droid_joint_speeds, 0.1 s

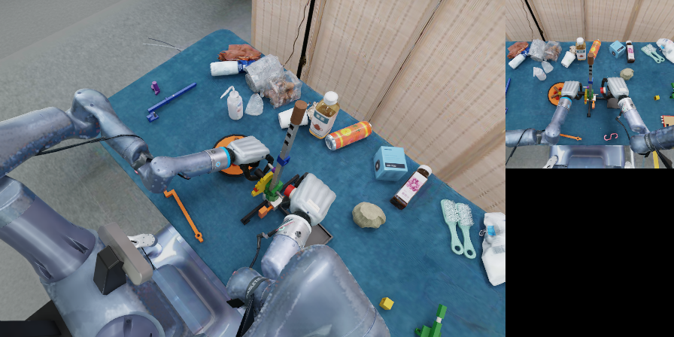R joints 88 -71 -11 -117 -14 75 -5, 444 -82 185, 5 63 -78, 98 13 16, 30, tips -8 95 117, -22 122 143, -24 79 88, -41 80 80, -57 82 66. L joints -54 -104 -40 -96 10 67 71, 455 36 89, 1 -51 -86, 100 -5 4, 20, tips 0 98 118, 19 117 147, 19 78 80, 37 82 73, 54 83 64. Camera 181 -221 850, 32 34 -89, 73 -68 0

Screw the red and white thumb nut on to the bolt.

[-0.60, -1.09, -0.12, 0.82, -0.45, 1.02, 0.00, 1.00, 0.000, 0.000, 0.000, 0.000, 0.000, 0.000, 0.000, 0.000, 0.000, 0.000, 0.000, 0.000, 0.000, 0.000, 0.000, 0.00, 0.00, 0.00, 0.00, 0.00, 0.00, 0.00, 1.00, 0.000, 0.000, 0.000, 0.000, 0.000, 0.000, 0.000, 0.000, 0.000, 0.000, 0.000, 0.000, 0.000, 0.000, 0.000]
